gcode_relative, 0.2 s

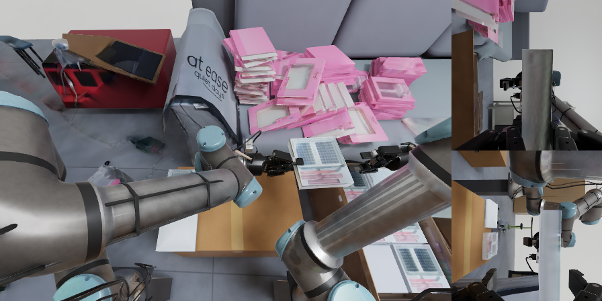R 390 -446 196, -8 99 -8, -1 8 100, 87. L 365 -245 222, 0 -100 0, 0 0 100, 33. Camera 67 -28 778, 53 2 -85, 2 -100 -1

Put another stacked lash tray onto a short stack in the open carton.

T1 G91 G1 X-0.5 Y2.1 Z1.7 A0.2 B0.1 C0.1 S87.6
T2 G91 G1 X0.0 Y0.0 Z0.0 A0.0 B0.0 C0.0 S0.3
